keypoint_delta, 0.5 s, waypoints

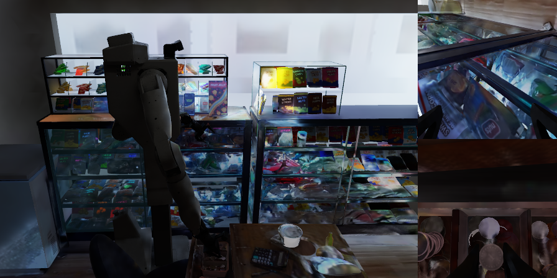R 49 1106 1308, 53 85 4, -5 8 -100, 24. L 0 740 2075, 75 66 11, -65 75 -8, 89. Camera 640, 0 34 94, 100 0 0

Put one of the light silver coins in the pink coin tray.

R505504501503499514500501484 L499500502502497500497504500
